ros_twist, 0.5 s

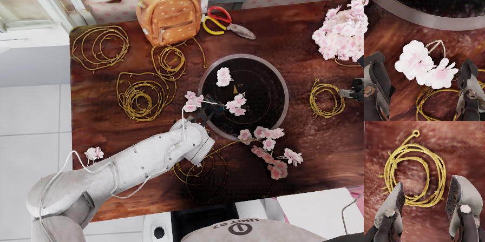R 396 -500 69, 39 33 -86, 25 -93 -25, 54. L 341 -8 22, 19 -20 -96, -73 -68 -1, 84. Camera 227 73 930, 18 -3 -98, -16 -99 0

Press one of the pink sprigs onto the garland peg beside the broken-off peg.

right_twist: {linear: {x: 0.002, y: 0.001, z: 0.001}, angular: {x: 0.00, y: -0.01, z: 0.00}}
right_gripper: {position: 0.055}
left_twist: {linear: {x: 0.000, y: 0.000, z: -0.001}, angular: {x: 0.00, y: -0.01, z: -0.02}}
left_gripper: {position: 0.030}
